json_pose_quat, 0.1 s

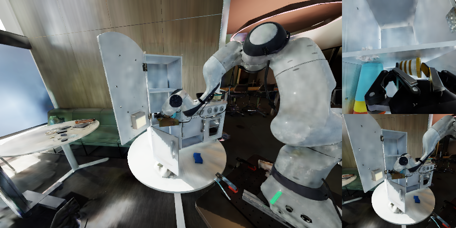R 677 258 384, 83 -7 -55, 15 98 10, 67. Camera -32 533 669, 84 -44 -32, -47 -88 -3
{"arm": {"position": [0.677, 0.258, 0.384], "rotation": [0.476, 0.090, 0.875, 0.006], "gripper": 0.067}}

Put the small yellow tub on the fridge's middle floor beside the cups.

{"arm": {"position": [0.675, 0.258, 0.384], "rotation": [0.475, 0.089, 0.875, 0.005], "gripper": 0.087}}
